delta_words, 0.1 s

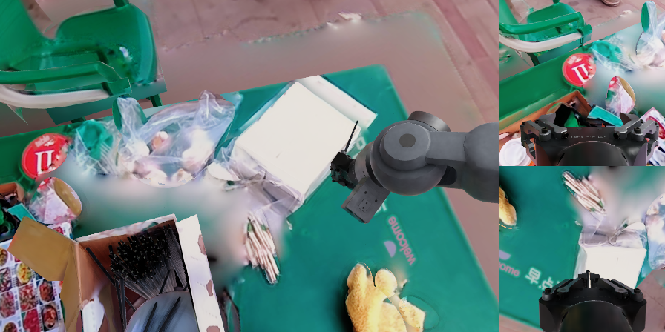R 166 790 397, -15 92 37, -79 -34 51, 5. L -566 862 381, 19 81 55, 96 -3 -28, 102. Camera 1020, 0 88 47, 100 0 0

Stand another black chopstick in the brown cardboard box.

R left 29 up 46 near 23 tipnear 3 cw 3 tipleft 9 close 4 L open 1
